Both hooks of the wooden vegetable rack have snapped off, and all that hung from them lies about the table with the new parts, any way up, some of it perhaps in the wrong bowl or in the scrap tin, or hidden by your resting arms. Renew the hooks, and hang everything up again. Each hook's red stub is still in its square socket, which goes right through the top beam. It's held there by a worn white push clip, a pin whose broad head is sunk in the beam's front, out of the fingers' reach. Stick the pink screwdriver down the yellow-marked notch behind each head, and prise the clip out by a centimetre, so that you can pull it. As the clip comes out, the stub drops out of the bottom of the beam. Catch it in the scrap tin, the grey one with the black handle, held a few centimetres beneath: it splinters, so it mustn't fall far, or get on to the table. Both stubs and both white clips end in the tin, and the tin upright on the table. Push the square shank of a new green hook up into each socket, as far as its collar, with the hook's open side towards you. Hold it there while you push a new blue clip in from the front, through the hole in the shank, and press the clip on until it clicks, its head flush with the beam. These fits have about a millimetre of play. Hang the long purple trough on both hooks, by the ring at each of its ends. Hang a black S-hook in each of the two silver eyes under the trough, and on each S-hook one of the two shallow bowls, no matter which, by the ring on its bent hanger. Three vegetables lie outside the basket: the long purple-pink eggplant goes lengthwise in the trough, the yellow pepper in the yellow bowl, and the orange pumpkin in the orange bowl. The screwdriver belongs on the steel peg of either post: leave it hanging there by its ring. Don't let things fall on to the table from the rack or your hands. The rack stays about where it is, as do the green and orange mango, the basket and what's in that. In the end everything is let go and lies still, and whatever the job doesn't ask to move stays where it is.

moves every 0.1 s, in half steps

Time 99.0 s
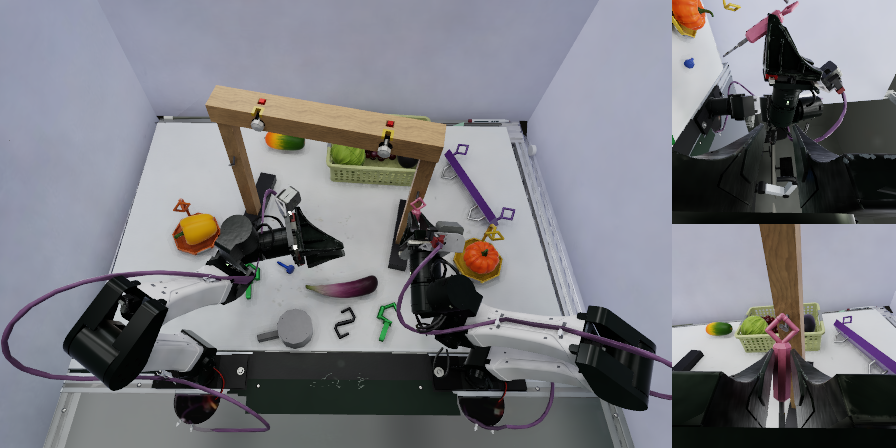C560 R544673361502478597599514501018 L505677342598491518491400496030

R495498530501496506500
R496514526501496506500
R493522522501496506500
R494526517501496506500
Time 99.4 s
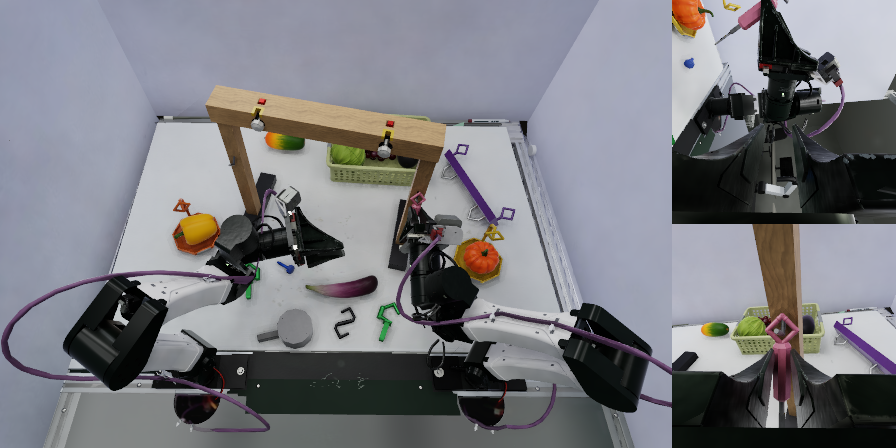C560 R544676365502478597599512501018 L505677342598491518491400496030

R496512518503496507500
R499494521505498510500
R500490523504500509500
R496494518500500507500
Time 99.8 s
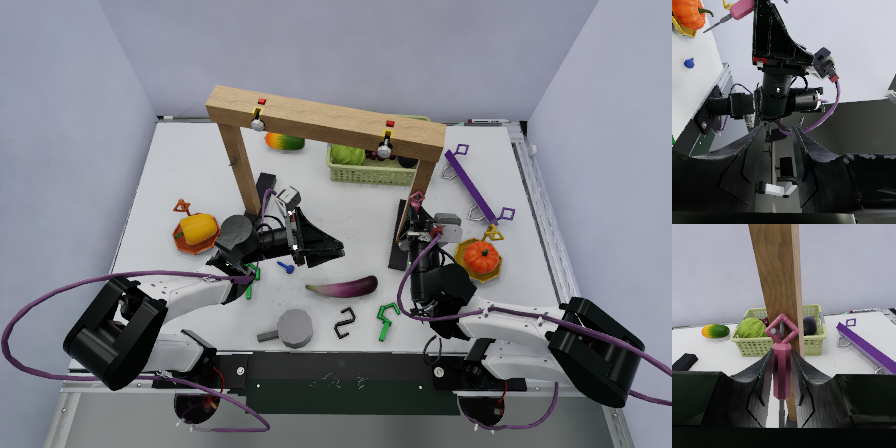C560 R545677367501476597599514502018 L505677342598491518491400496030

R496494514500500507500
R496492510499502506500
R497498508
R500504507497502501500
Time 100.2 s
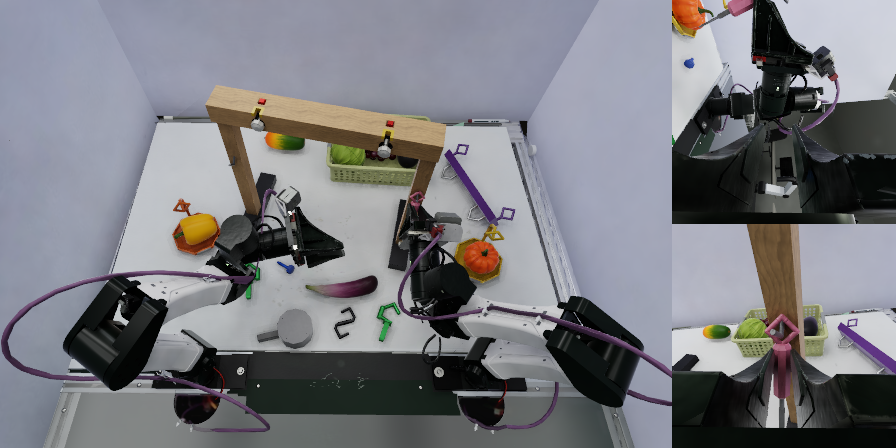C560 R545677368501476597599515503018 L505677342598491518491400496030

R500510507
R501516506494502499500
R501518506494502499500
R502518504495502497500
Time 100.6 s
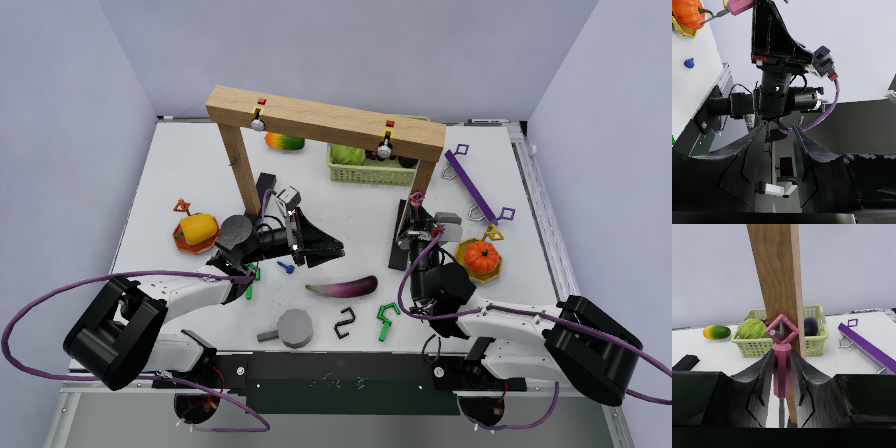C560 R545677368501476597599515503018 L505677342598491518491400496030

R502516504495502497500
R502516504495502497500
R502516504492502497500
R502518504492502497500
R502518504492502497500
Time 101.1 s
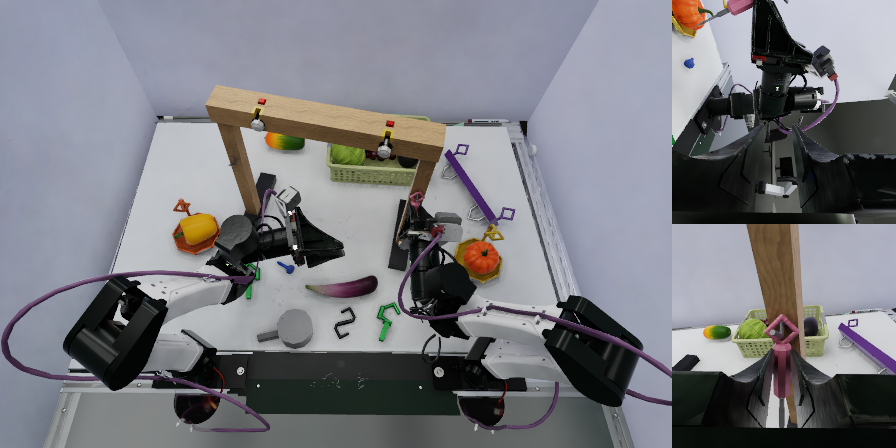C560 R545677368501475597599515503018 L505677342598491518491400496030

R502518504493502496500
R502518504493502496500
R502518504493502496500
R502518504493502496500
R502518504493502496500
R502518504493502496500
R502516504493502496500
R501508503497502498514 L500500500500500500540
R500500500500500500512 L500500500500500500540
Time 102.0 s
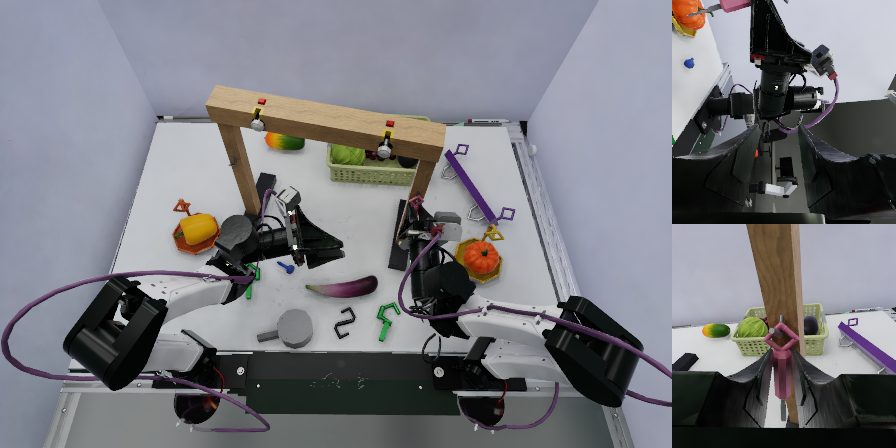C560 R545678368500477597599514503025 L505677342598491518491400496054

R508494476502504504509 L497520489510502511540
R513486454505506510500 L496540481519504522524
R509490440505504510500 L489554469533508530519
R502486437507500511500 L486566463539510536508
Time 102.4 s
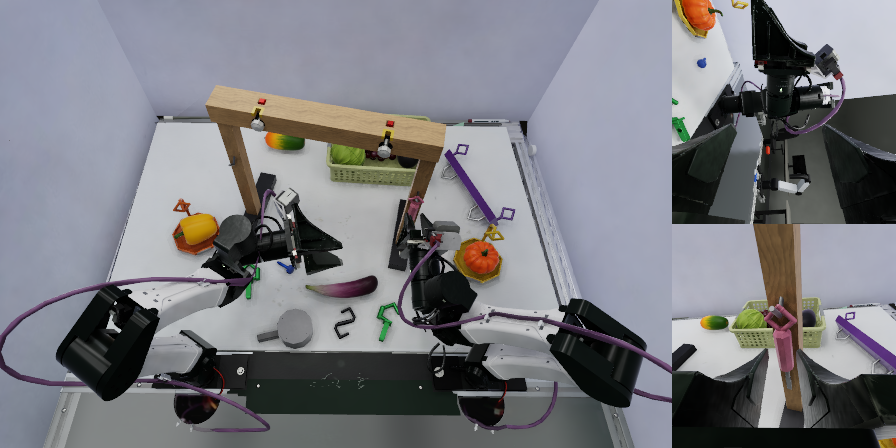C560 R545681363500478598599512503030 L504680340599496516498401486091

R505484458507502511500 L482572461541510540500
R509484478505504510500 L480576457543512541500
R508482491506506509500 L477578457543512541500
R502488497503502507500 L475582456540514542500
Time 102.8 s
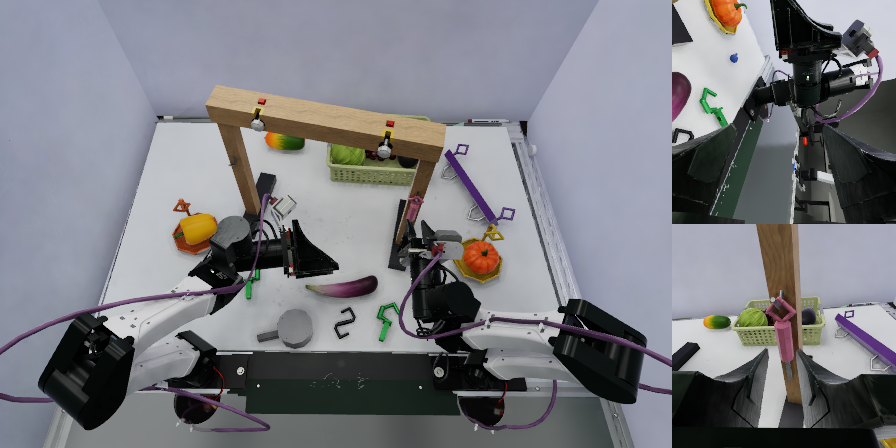C560 R545681360500477597599513503030 L501685335599508514513407464091

R500490496504502505500 L474584455540516542500
R500490496504500505500 L471584456539516543500
R500490496504500505500 L470580458540516542500
R500488496503500507500 L466578460540516542500
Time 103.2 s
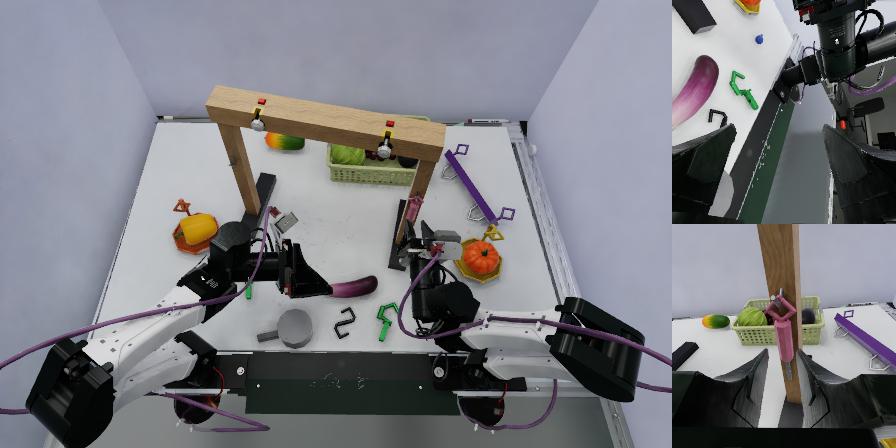C560 R545681360500477597599512503030 L497693328597522511524420445091

R500486496503500507500 L464574463540516542500
R499486494503500507500 L460574466539514543500
R499486494503500507500 L456570468539516543500
R499486494503500507500 L453566470539516543500
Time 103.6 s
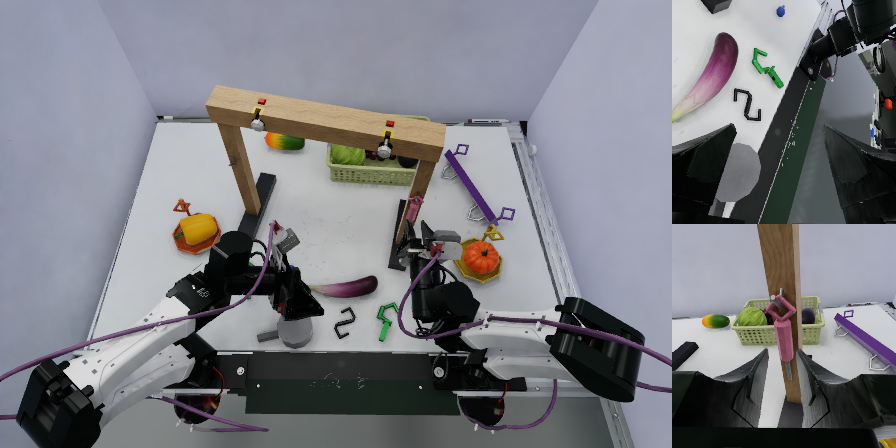C560 R545681360500477597599512503030 L492701323593536510532437429091

R500486496503500507500 L449562473539516543500
R500486496503500507500 L447558472540518542500
R500486496503500507500 L445554475540518542500
R500484496505500508500 L444554479539520543500
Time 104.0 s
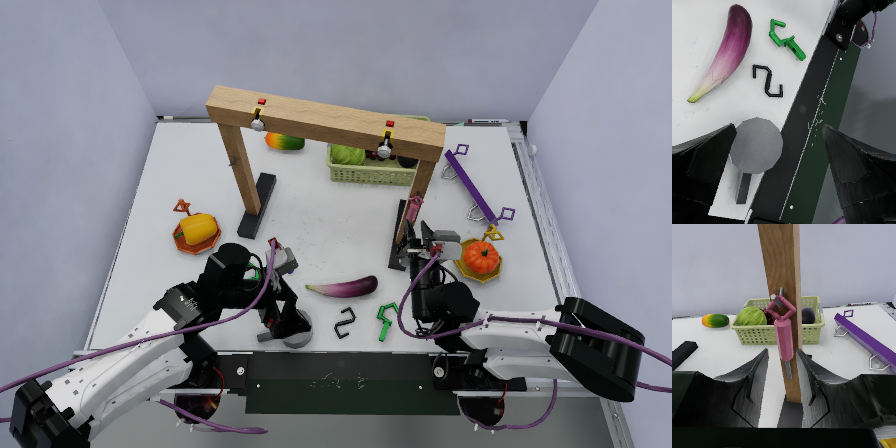C560 R545682360500478597599512503030 L486707319587548512535459416091

R499484494505500508500 L444554484538520545500
R500486496505500508500 L443552486538520545500
R500486496505500508500 L445546489537522542500
R500486496503500507500 L448544493538522541500
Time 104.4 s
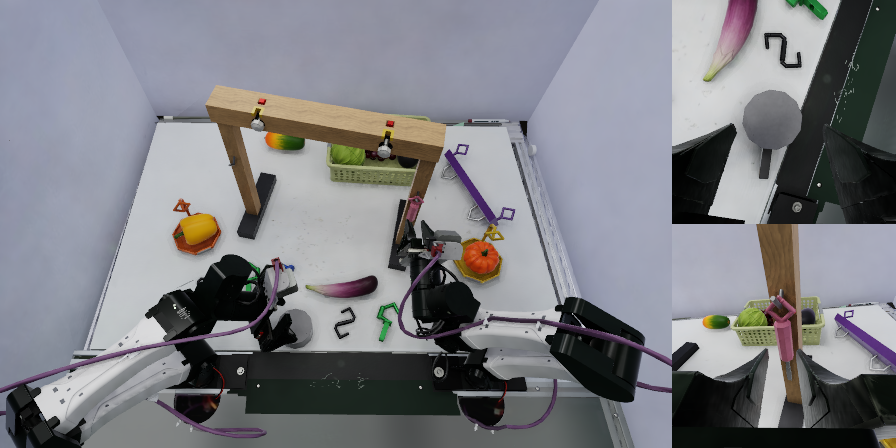C560 R545681360500477597599513503030 L479713316578561515532481407091

R500488496503500507500 L460550496535522538500
R500488496504500505500 L471552498531522534500
R500488496 L479546499522516525500
R500488496504500505500 L489540503512508519500
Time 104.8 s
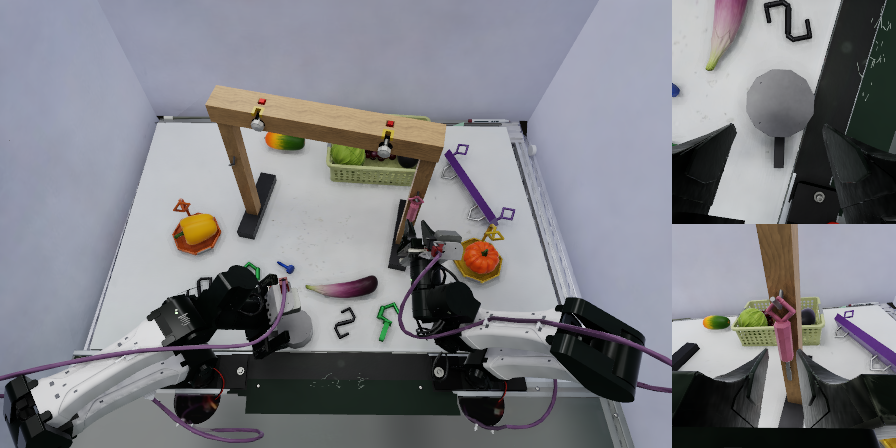C560 R545681360500477597599513503030 L476719315571569517525498403091

R500490496504500505500 L499530502504504512500
R500488496503500507500 L504526500502504508500
R500490496 L509524501499504506500
R500490496 L512522500
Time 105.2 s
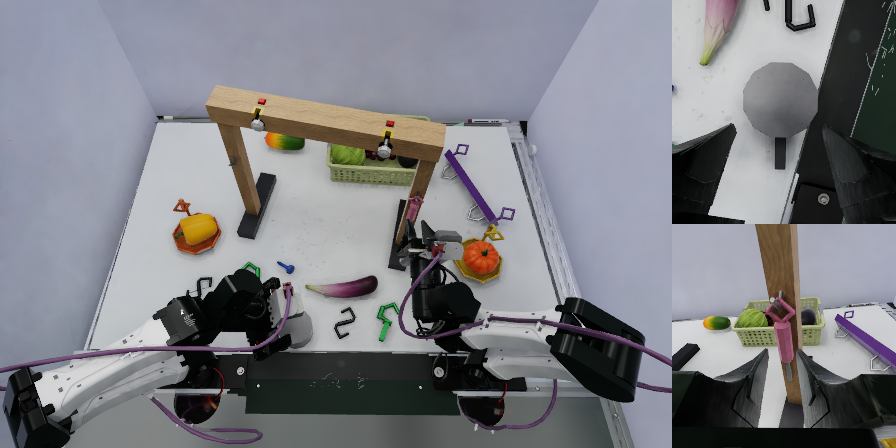C560 R545681360501477597599513503030 L475723315568571516523500403091

R500490496 L514520500
R500490496 L515518498
R500490496 L512512500
R500490496 L509506501
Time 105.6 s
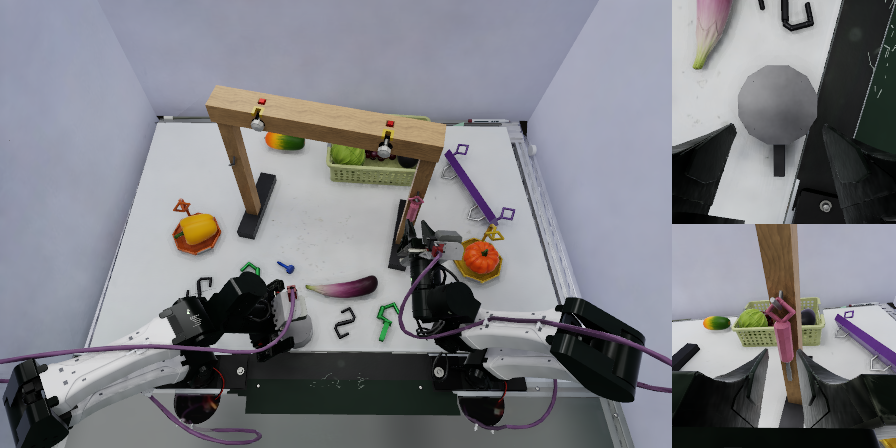C560 R545681360501477597599513503030 L477724315568571515522501402091

R500490496 L506504501
R499490497 L506506499
R499492497 L504506498
R498494499 L504508498
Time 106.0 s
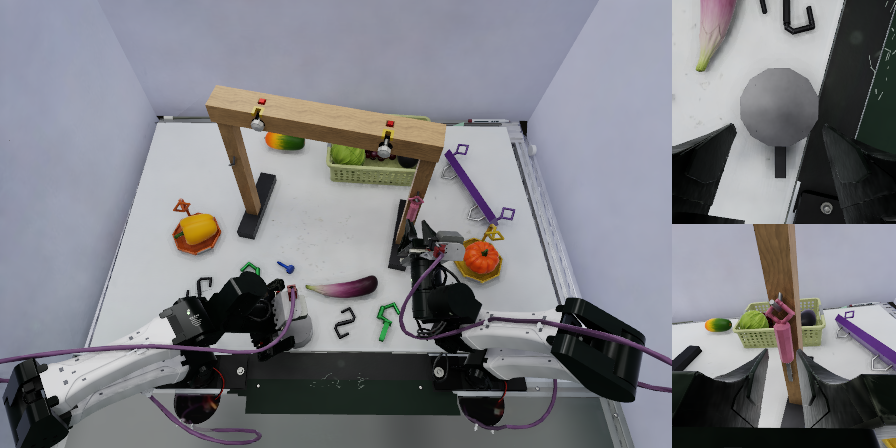C560 R545680360501476597599515503030 L477724315569571516522501402091

R498496499 L502508497
R498496499 L502508497
L502508497
L502508497
L502508497
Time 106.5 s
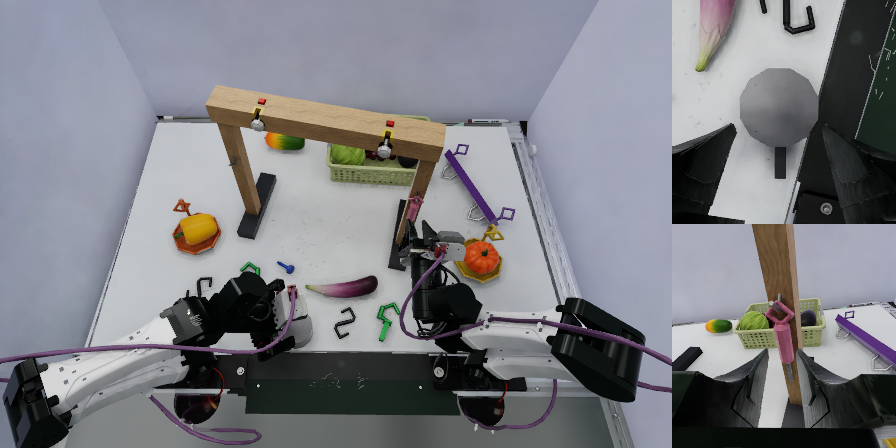C560 R545680360501476597599516503030 L477724315569571516522501402091

L502506497
L501504498
hold
hold
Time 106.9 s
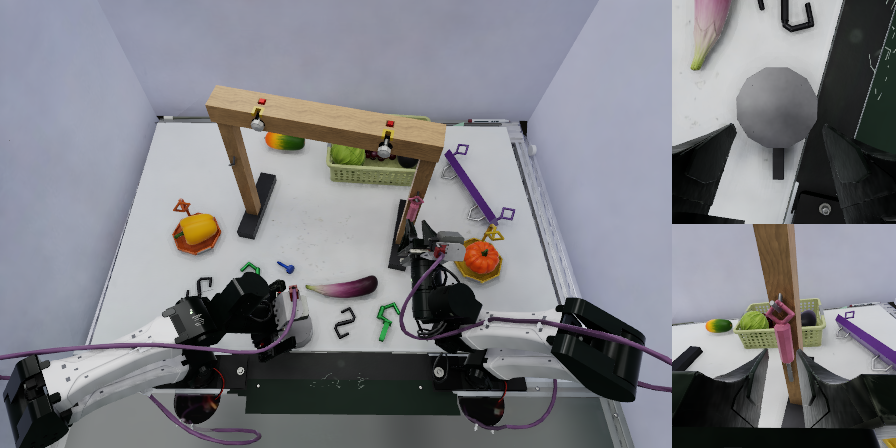C560 R545680360501476597599515503030 L477725315568572515522500402091

hold
L513504506
L524510510499500497500
L522510509
L519510507
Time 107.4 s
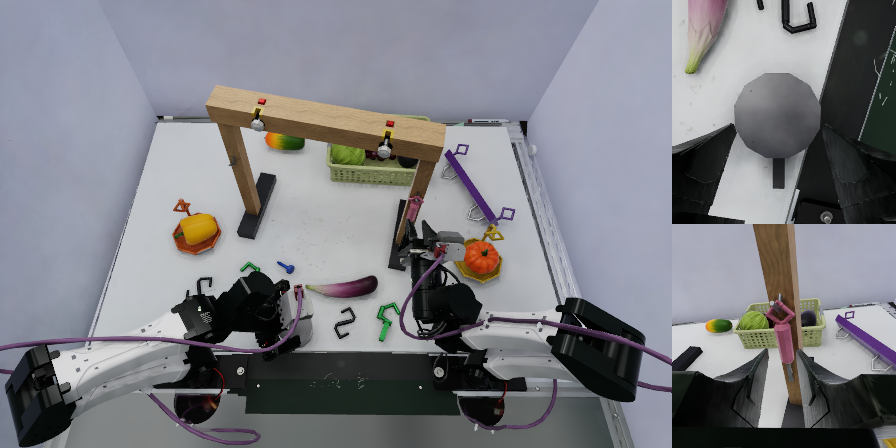C560 R545680360501476597599515503030 L479728316567573514522499403091

L518504504500500496500
L517502503
L512506503
L510506504
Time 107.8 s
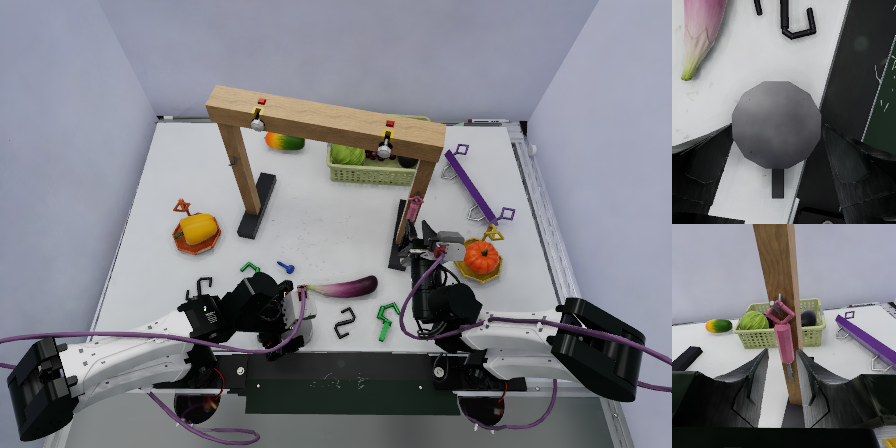C560 R545680360501476597599515503030 L481729316568572514522498402091

L510502504
L511502505
L510502504
L510504504
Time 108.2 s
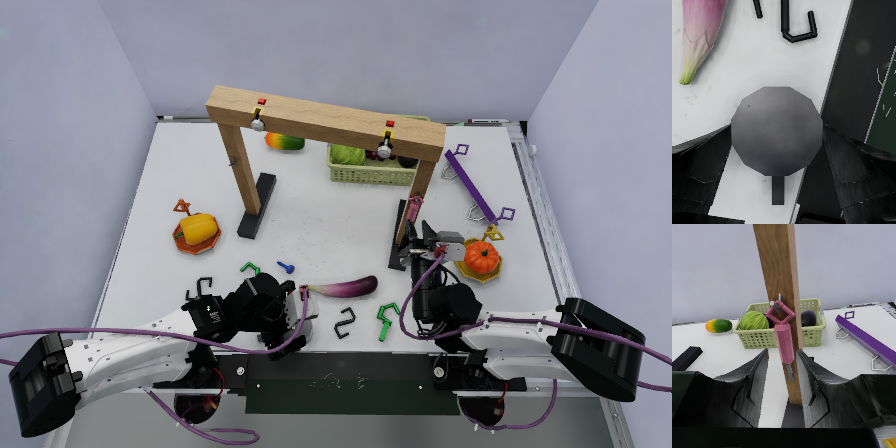C560 R545680360501476597599515503030 L482730316568572514522498402091

L510504504
L511502502
L511502502
L508504503
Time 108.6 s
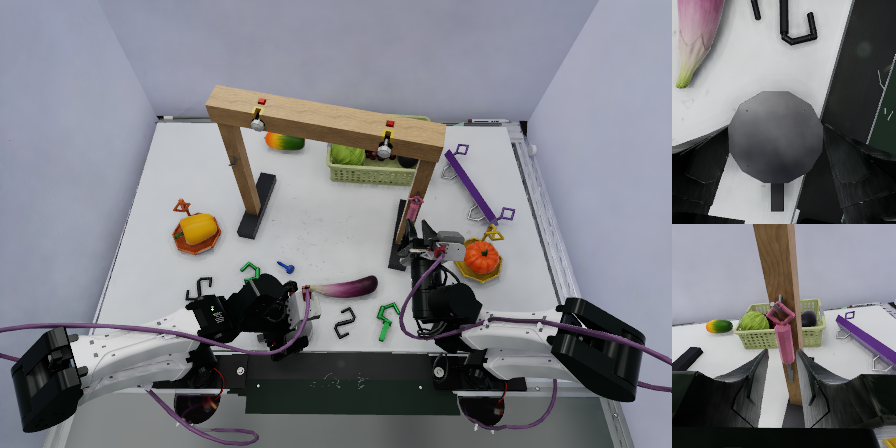C560 R545680360501476597599516503030 L483731316568572514522498402091

L506504501502500501500
L503504502
L504500500
L505496503
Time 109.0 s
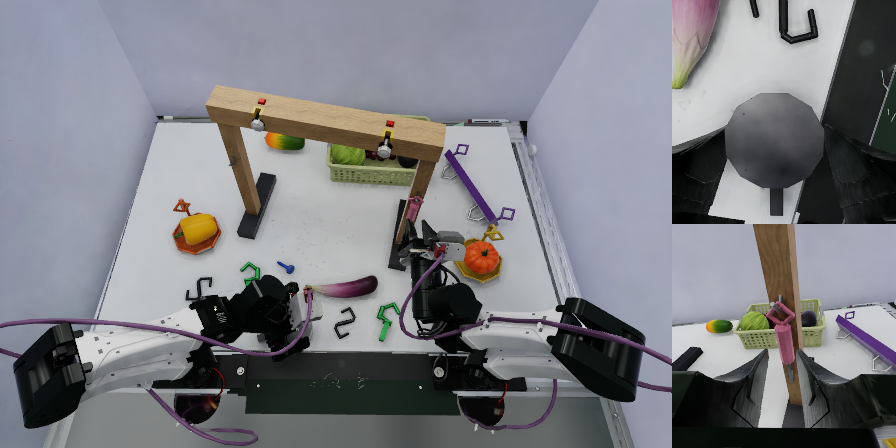C560 R545680360501476597599516503030 L483732316567573514522498402091

L505494503
L503494502
L503494502
L503494502
L503494502
L503494502
L503494502
L503494502
L503494502
L503494502
L503494502
L503494502
L503494502
L503496502
L503496502
L503496502
L503496502
L503494502
L503494502501500498460
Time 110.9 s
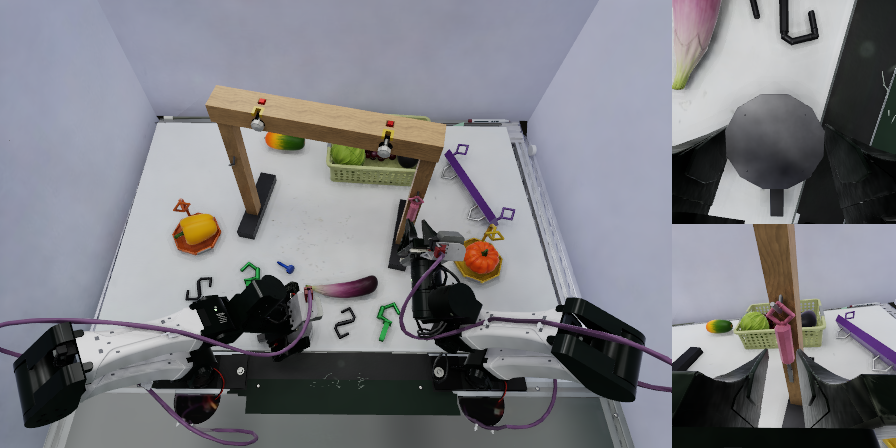C560 R545680360501476597599516503030 L483732316567573514522499402085

L502496501501500498460
L502496501501500498460
L502496501498500499460
L502498501498500499460
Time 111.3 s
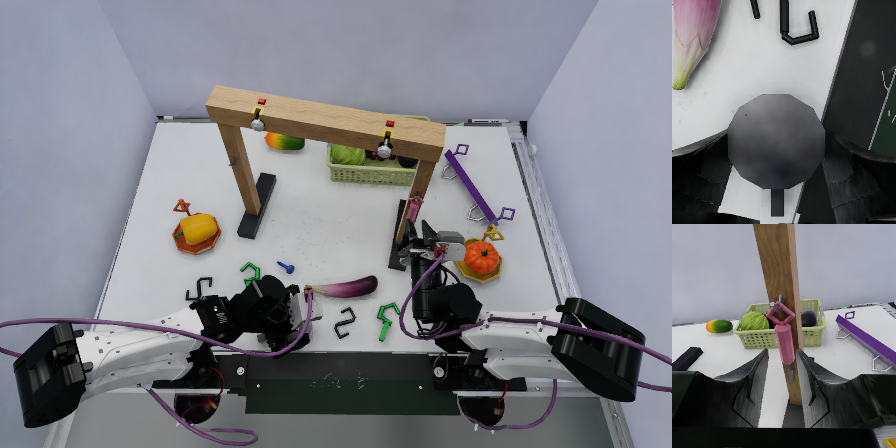C560 R545680360501476597599516503030 L483732316567573514522499402078

L502498501500500500460
L498476499500500500490
L495456497499500502490
L498436499500500500490
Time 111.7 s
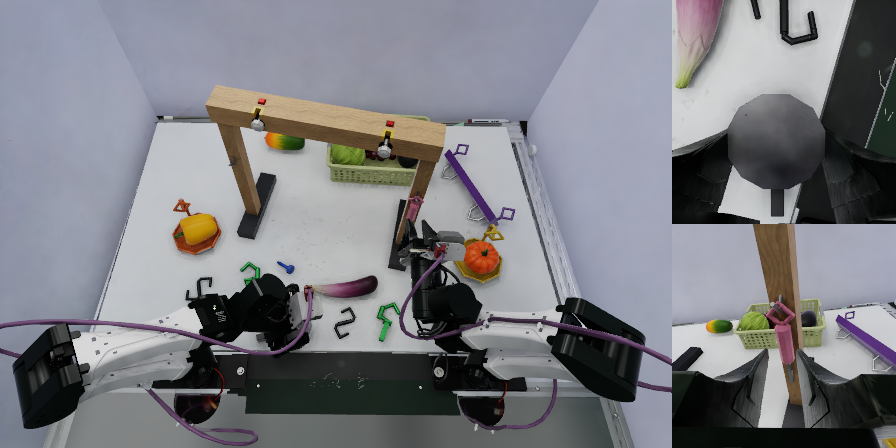C560 R545680360501476597599516503030 L483729316567573514522499402078

L506422501502500497490
L501450498
L493480496
L486508492496500507490
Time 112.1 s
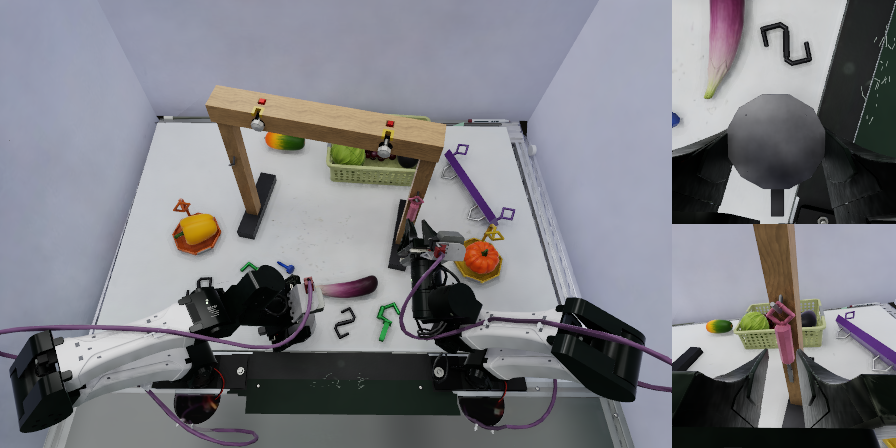C560 R545680360501476597599516503030 L485721317569571515522500402078

L486518492496500507490
L490518494496500507490
L488524493496500507490
L490522494496500507490
L490520494497500505490
L490520494
L490518494
L490518494
L490520494
L490518494
L490518494
L490520494
L490518494
L490518494
L490518494
L490518494
R500500500501500498505 L508494503494494491490
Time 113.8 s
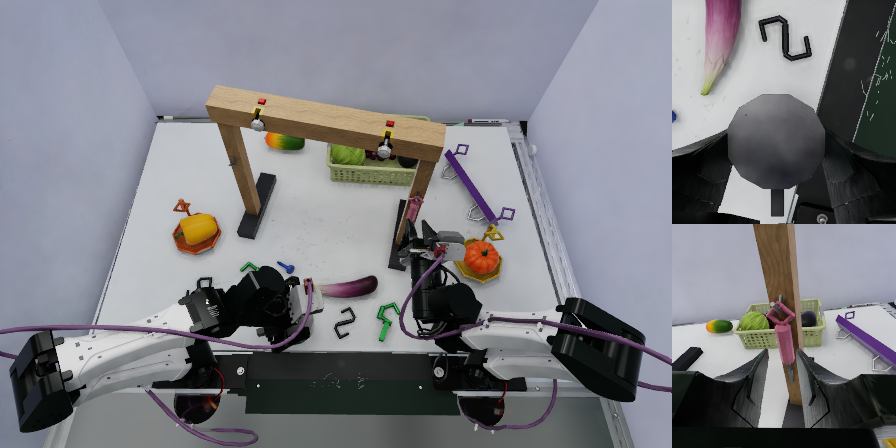C560 R545680360501476597599516503030 L484722317568572515522499402078

R500500500501500498505 L527468510492486479490
L532458513493484474490
L545440519493480462490
L551428525491476454490
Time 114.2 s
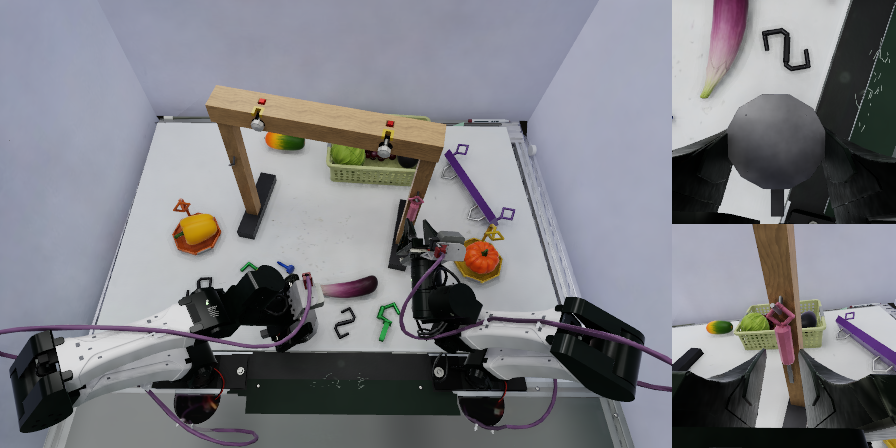C560 R545679360501475597599516503034 L487719317572567517529494404078

L554414531491472447490
L554408534488470443490
R489502491499492513500 L551406535487470442490
R477500483498484525500 L547408534486470444490
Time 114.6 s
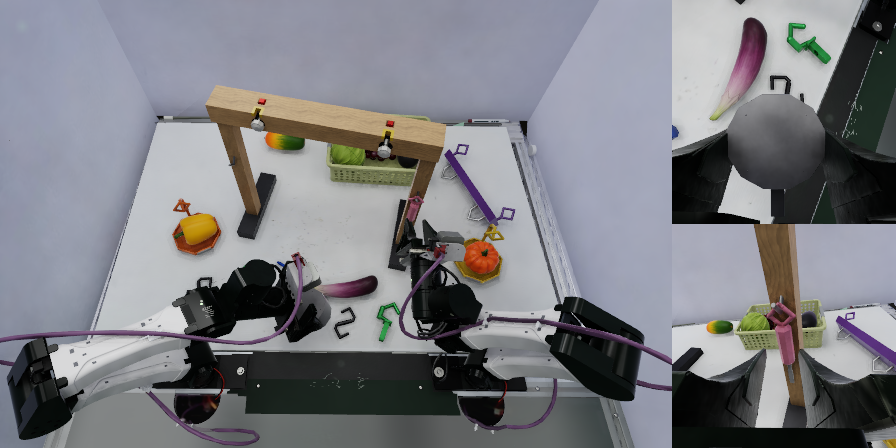C560 R544679359500475597598517504034 L493709322582551526540481410078

R466498472497476538500 L543406537487470442490
R462496467497472546500 L538406538487470442490
R461498464495470549500 L532404544487470442490
R464504463494470548500 L528402546488468440490
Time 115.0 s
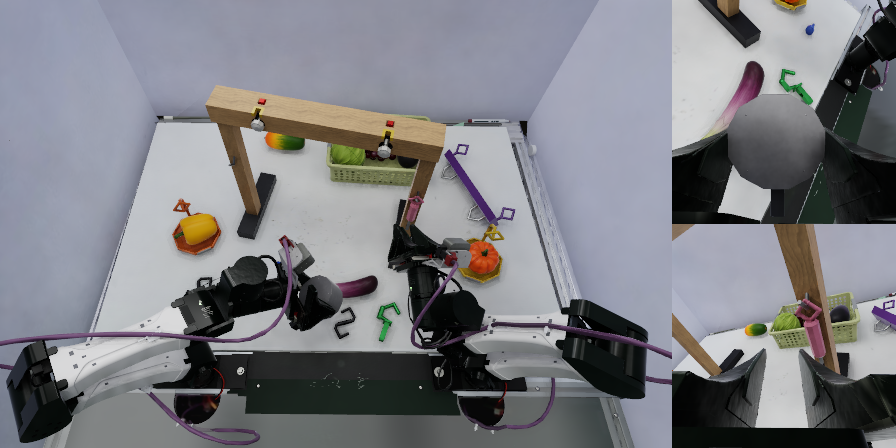C560 R538676354492473596591537518034 L498699326588534533545465418078

R465506462493470545500 L525398546488468440490
R468506461491468544500 L523398545488468440490
R468504461491468544500 L518398547489470439490
R470502462490468546500 L515396547489470439490
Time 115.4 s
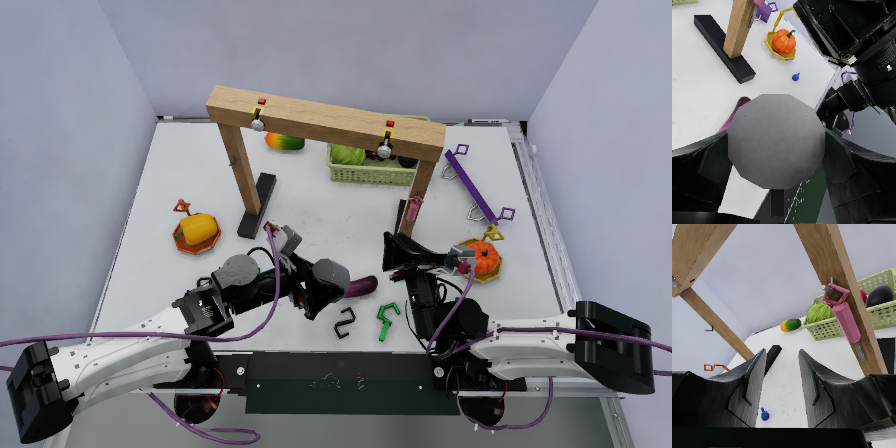C560 R532674348483472595576557530034 L501687331589514544545448427078

R466502460491466544500 L510400549489470439490
R464502459491464541500 L507400549486470439490
R468496456491464544500 L502400549487470438490
R471490456490464546500 L501398548487470438490
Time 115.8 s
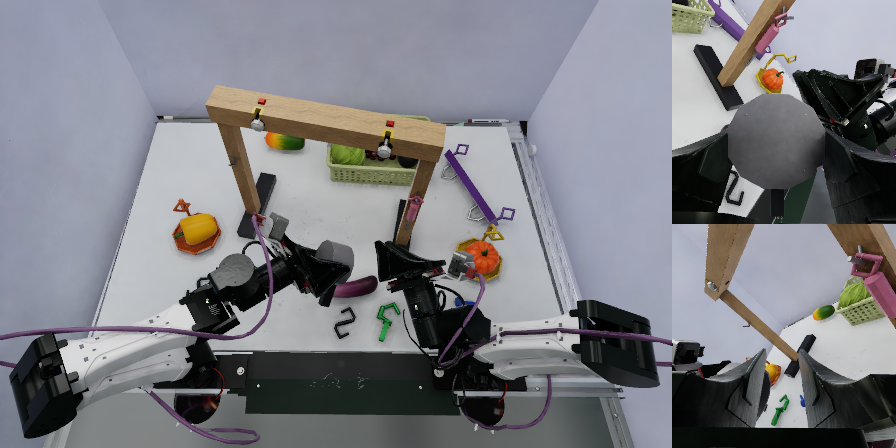C560 R527673343474471592557573539034 L503678337583499555540433438078

R471490456490462546500 L496398547488472436490
R473488457491462544500 L494396543488474436490
R474486458490462546500 L491392541489474434490
R474484455490460546500 L489388540490474433490
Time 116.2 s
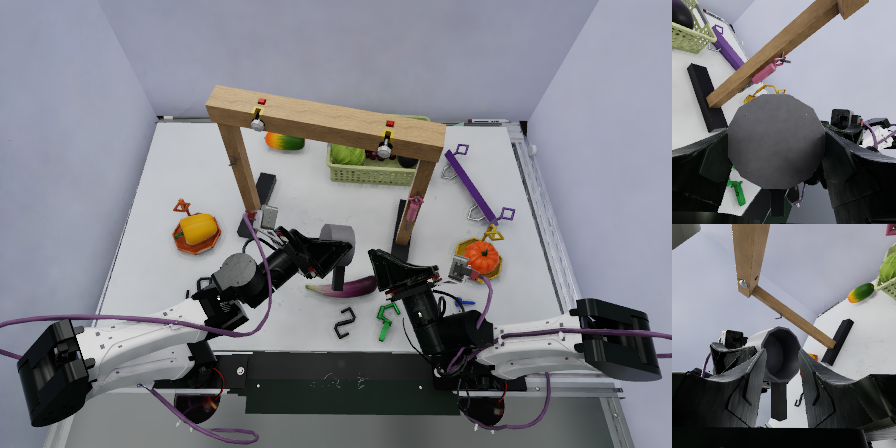C560 R522670337465468588533584543034 L504672343574487566532420450078

R475482454488460545500 L487380539491474431490
R477484455488460542500 L487376539493476432490
R484492466491470530500 L485390528498480442490
R485492467493470526500 L487400525499484450490
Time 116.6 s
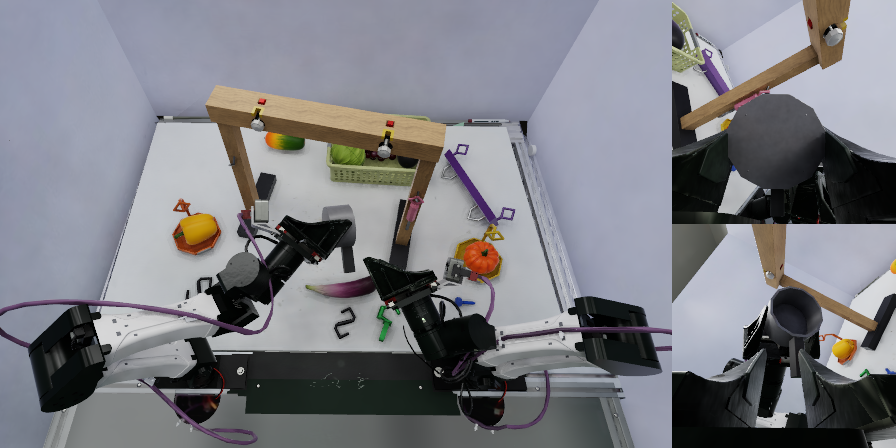C560 R519666331458465583509590543034 L504663348562477575518411458078

R484494466492470524500 L492414521499488457490
R482496468494472520500 L497422520500490462490
R485498483496480514500 L497434512502492471490
R489498498497488508500 L493446503505496477490
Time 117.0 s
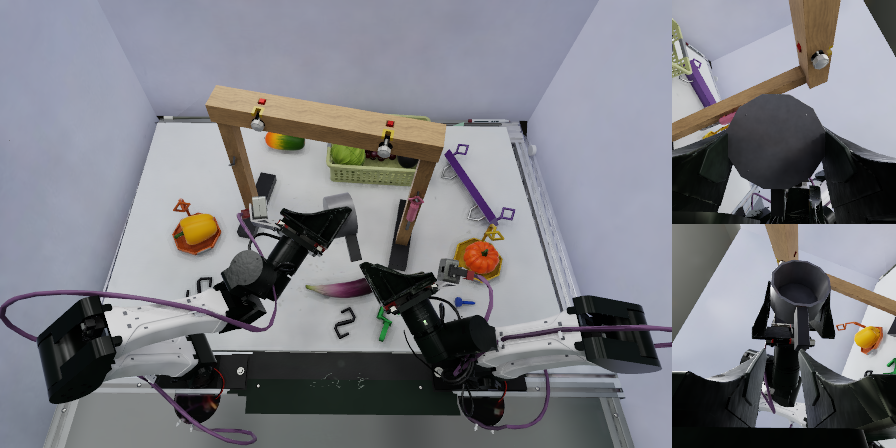C560 R517664328453462580496591541034 L504659351555472579510409461078

R490500508498492503500 L491450499506498483490
R492498514 L493454500507498485490
R489494517 L494458499506498487490
R489490514 L496458500506498487490
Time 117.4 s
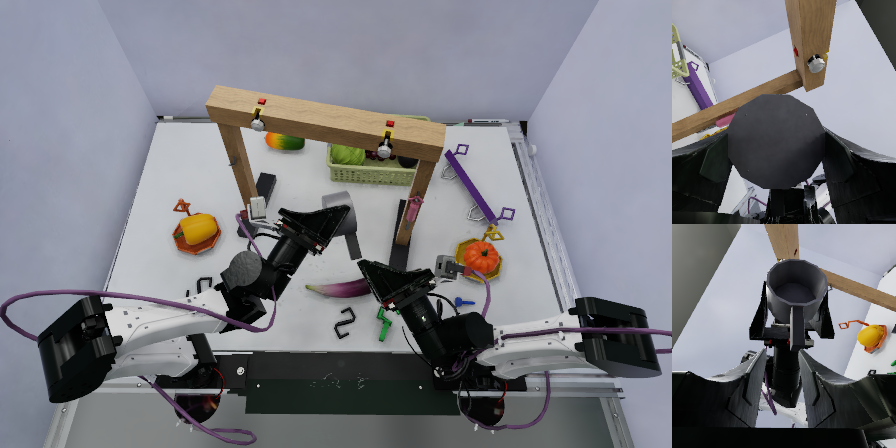C560 R516664330452462579495591540034 L504658351554471579509408461078

R490490512499498502500 L496460500506500487490
R492496509 L497460498505500489490
R496498507 L499462497506502490490
R496498507 L500464496505502492490
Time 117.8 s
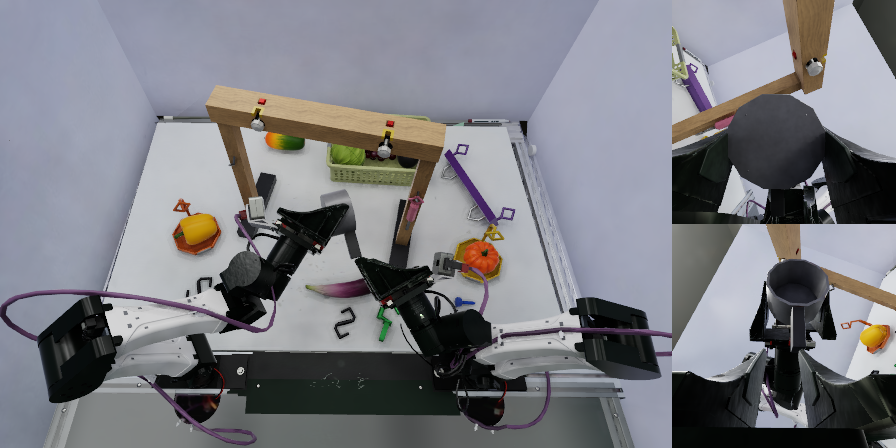C560 R515663330451462579494591540034 L503658352552470580508408461078

R499498506 L500464496505502492490
R499498506 L500464496505502492490
R499498506 L500464496505502492490
R499498506 L500464496505502492490
R499498506 L499468497505502492490
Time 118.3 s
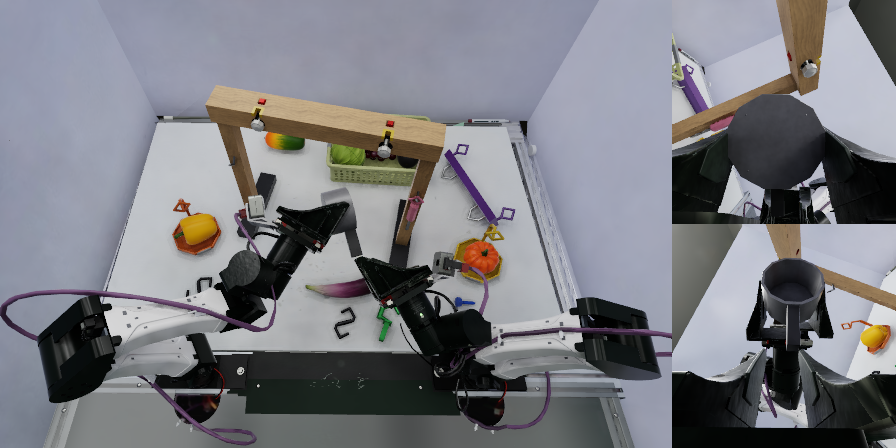C560 R515663330452462579494591540034 L504655351552469579506409460078

R499500506 L499478497504502493490
L499488497
L499492497
L499494497
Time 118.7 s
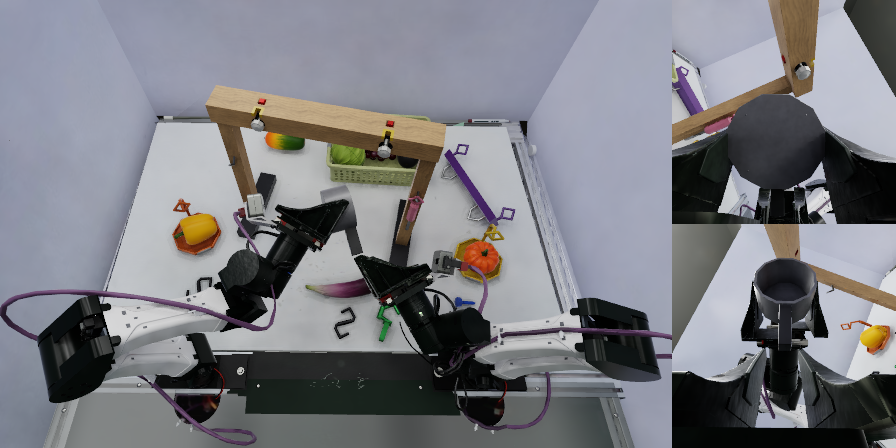C560 R514663331451462579494591540034 L503654351552467579505409459078

L499494497
L501494498
L501494498
L501494498
L501494498
L501494498
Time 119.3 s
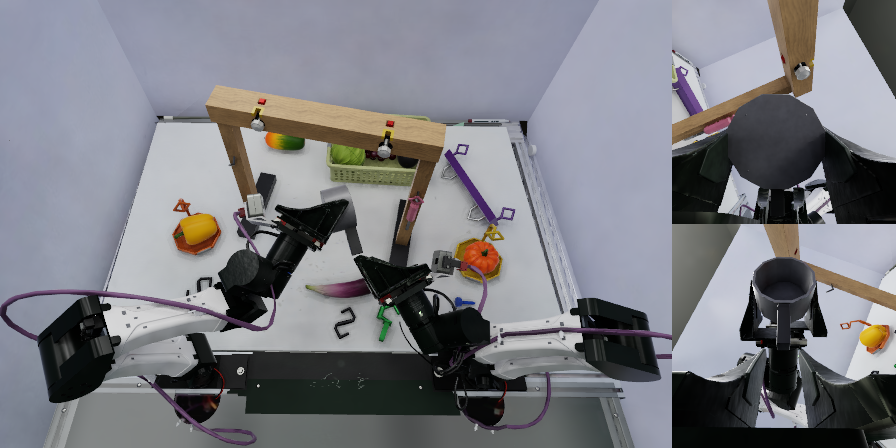C560 R514664331451463579494592540034 L503654351551467579505409459078

L501496498
hold
hold
hold
